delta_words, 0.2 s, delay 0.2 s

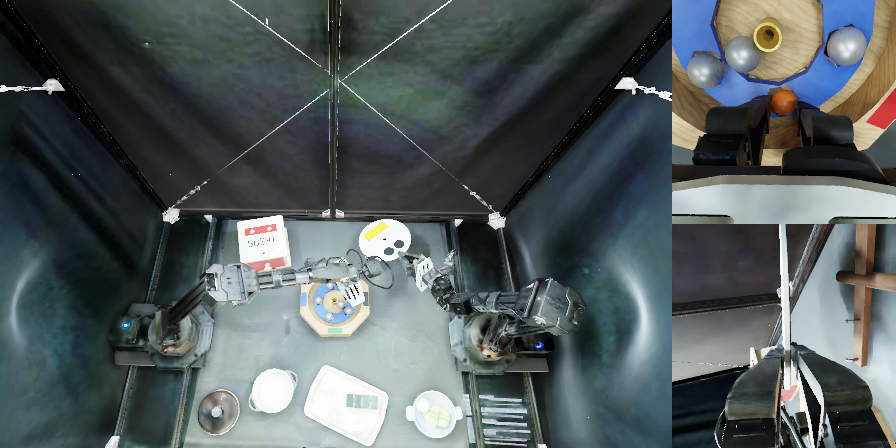R 212 1115 443, -53 32 79, 21 95 -24, 5. L 52 1205 356, 14 99 5, -42 1 91, 20. Camera 1247, 1 90 44, 100 -1 0

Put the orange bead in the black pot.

R right 0 tipaway 0 close 5 L left 13 up 51 near 22 cw 3 tipleft 1 close 8
